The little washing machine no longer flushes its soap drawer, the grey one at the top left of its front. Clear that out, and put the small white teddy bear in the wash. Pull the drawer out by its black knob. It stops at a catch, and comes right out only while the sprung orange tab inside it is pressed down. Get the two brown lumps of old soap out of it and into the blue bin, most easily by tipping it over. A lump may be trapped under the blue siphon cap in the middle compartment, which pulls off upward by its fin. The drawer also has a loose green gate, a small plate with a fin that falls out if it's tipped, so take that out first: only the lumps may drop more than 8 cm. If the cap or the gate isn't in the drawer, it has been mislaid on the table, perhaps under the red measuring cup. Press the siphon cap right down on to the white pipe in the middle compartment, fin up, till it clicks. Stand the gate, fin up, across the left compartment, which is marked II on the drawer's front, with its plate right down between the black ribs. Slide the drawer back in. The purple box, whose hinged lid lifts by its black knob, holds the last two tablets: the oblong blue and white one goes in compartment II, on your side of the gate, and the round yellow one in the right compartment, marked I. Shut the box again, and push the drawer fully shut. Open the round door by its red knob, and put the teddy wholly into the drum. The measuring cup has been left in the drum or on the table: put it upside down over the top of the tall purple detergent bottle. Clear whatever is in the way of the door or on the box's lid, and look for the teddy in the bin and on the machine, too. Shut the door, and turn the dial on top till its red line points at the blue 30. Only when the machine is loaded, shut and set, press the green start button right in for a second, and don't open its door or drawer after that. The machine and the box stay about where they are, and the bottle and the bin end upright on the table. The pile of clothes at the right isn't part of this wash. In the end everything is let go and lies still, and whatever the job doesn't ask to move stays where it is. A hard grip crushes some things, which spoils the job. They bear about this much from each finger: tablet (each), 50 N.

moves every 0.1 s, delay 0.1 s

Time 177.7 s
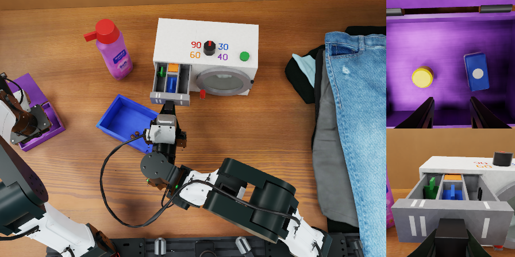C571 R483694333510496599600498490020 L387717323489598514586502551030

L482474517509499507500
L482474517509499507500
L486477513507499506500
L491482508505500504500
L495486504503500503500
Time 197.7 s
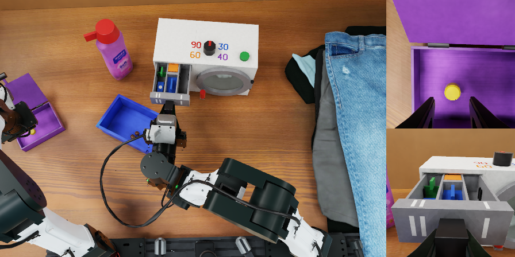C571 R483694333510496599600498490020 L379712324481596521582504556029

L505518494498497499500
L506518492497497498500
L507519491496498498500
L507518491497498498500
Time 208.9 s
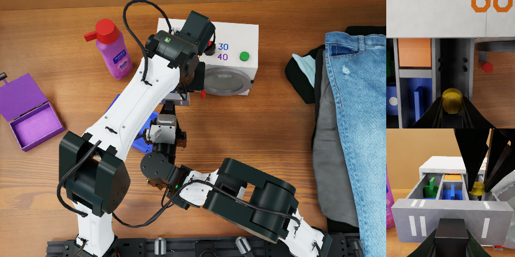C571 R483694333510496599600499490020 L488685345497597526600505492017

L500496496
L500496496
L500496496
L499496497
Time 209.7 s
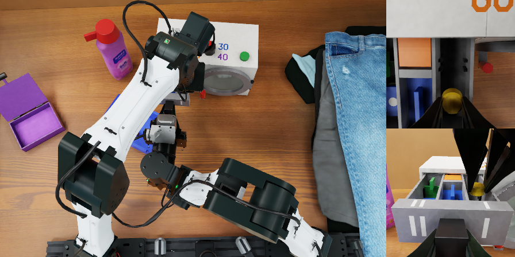C571 R483694333510496599600499490020 L488685345498596527600505492017

L500497497
L500497499
L500497501
L500497501
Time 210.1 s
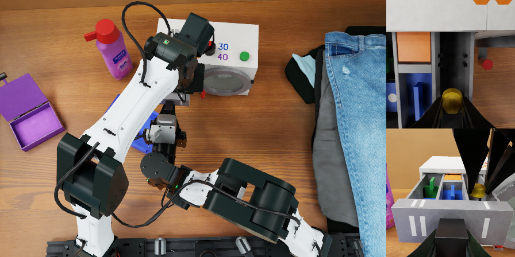C571 R483694333510496599600499490020 L488685344498597526600504492017

L500497501
L501497501
L501498501
L500499501
L500499502
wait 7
L501499501500500500514
L501499501500500500510
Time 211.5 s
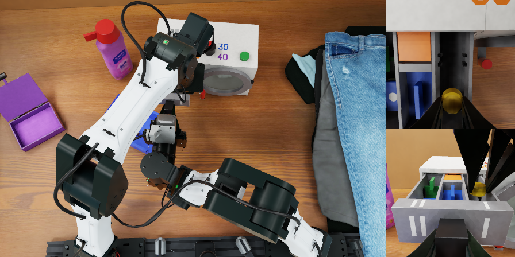C571 R483694333510496599600499490020 L488684344498597526600504492018

L501499501500500500507
L501499501500500500507
L500499501500500500507
L500499501500500500507
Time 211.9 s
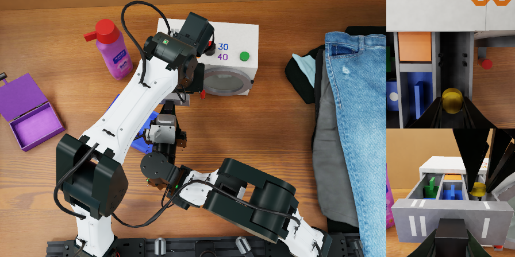C571 R483694333510496599600498490020 L488684344498597526600504492018

L501500501500500500507
L501500501500500500507
L501500501500500500507
L500498501500500500511
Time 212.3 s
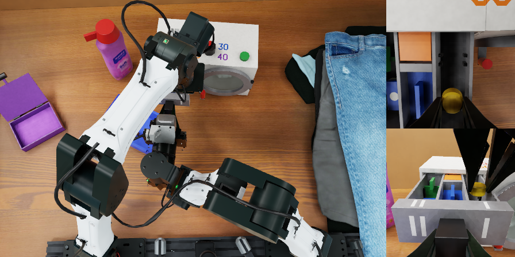C571 R483694333510496599600498490020 L488684344498597526600504492018

L500496501501500499511
L501496501501500499511
L501496501501500499511
L501496501501500499511
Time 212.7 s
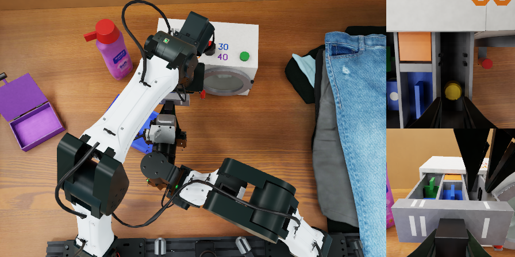C571 R483694333510496599600498490020 L488684344498597525600504492018

L501496501501500499511
L501496501501500499511
L501496501501500499511
L501496501501500499511
L501496501501500499511
L501496501501500500511
L500502498
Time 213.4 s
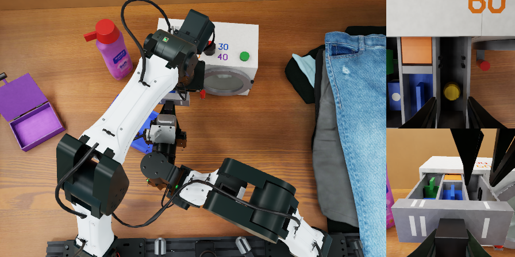C571 R483694333510496599600499490020 L489681345500596528600503492029

L498507496
L497508496
L497508496
L497507496
L497506497
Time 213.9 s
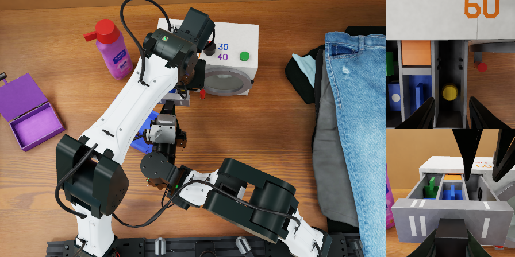C571 R483694333510496599600499490020 L488682345499596527600503492029

L498504498
L498503499
hold
hold
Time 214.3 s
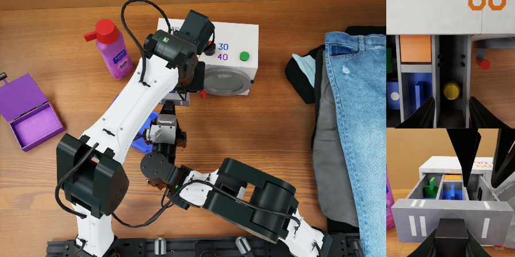C571 R483694333510496599600499490020 L488683344498597526600504492029

hold
L499495500
L500490500
L492483501501499500500
L487476506504498499500
L475479506505496499500
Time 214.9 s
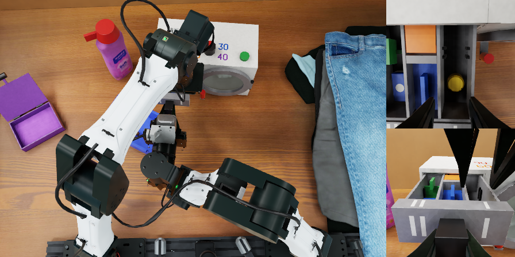C571 R483694333510496599600499490020 L487682342497597523599506492029

L462480508507494499500
L459484506506494499500
L459492504505494500505
L459498503504494501505
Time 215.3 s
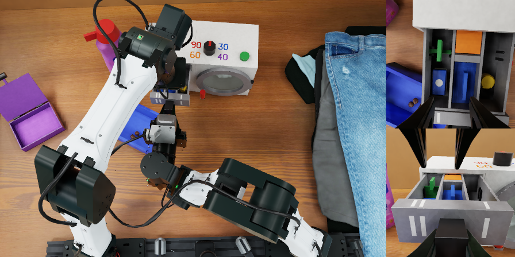C571 R483694333510496599600498490020 L474677343496596528600505499032

L456501503504494501500
L468499503504496501500
R500500500500500500514 L468498503504496501500
R500500500500500500512 L466498503504496501500
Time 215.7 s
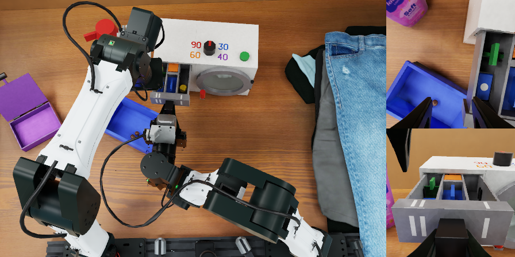C571 R483694333510496599600498490026 L461679343492595531600506507034

R500500500500500500509 L457500504504494501500
L468498503503496500500
R500500503 L468499503503497500505
R500500507 L466500505504497500505
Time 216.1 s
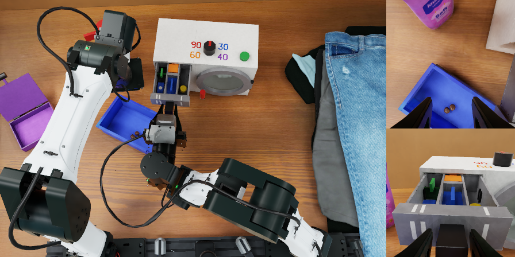C571 R483694333510496599600498490031 L451679343490594532599506513036

R501500510 L458501505504495500500
R501500509 L471500503503497500500
R499500513 L472500503503497500500
R500500520 L469501504504497500500
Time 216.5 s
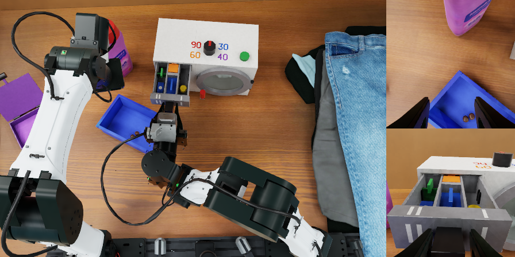C571 R483693334510496599599498490031 L440680344486593534598507519038

R501500526 L459502505504495499500
R501503521 L471501503503497499500
R500507520 L473501504503498499505
R499509521 L470501505504498499505
